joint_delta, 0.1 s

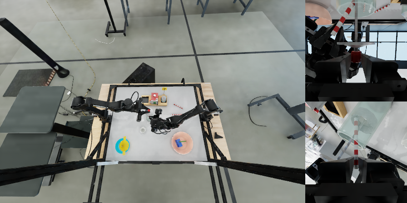R joints 18 108 70 2 44 -9, -32 43 154, 49 75 -44, -81 22 -54, 7. L joints 3 75 38 17 4 1, 5 51 208, -3 -94 -33, 100 -3 -1, 18. Camera -295 0 1026, 42 2 -91, 0 -100 -3

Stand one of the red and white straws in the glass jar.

R496502491514495495493 L500500500500500500482
